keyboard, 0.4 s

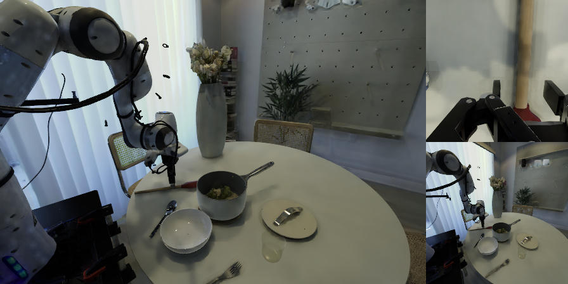R -198 565 813, 0 100 0, -20 0 98, 50. Camera 603, 0 40 92, 100 1 0

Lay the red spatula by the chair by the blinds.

> f12
